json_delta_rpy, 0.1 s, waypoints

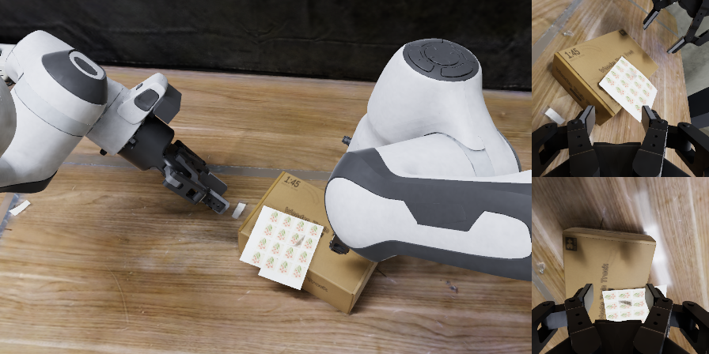R 569 -76 148, 6 14 -99, -93 37 -1, 59. L 619 118 134, -20 -76 -62, -85 -18 49, 53. Camera 152 7 794, 61 5 -79, 8 -100 0

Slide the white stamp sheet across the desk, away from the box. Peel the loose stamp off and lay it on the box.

{"right": {"position": {"x": 8.9, "y": 25.7, "z": 5.4}, "rotation": {"roll": -2.9, "pitch": 1.5, "yaw": 1.5}, "grip": 0.58}, "left": {"position": {"x": -18.6, "y": 2.3, "z": 3.3}, "rotation": {"roll": -2.1, "pitch": 2.6, "yaw": 4.2}, "grip": 0.47}}
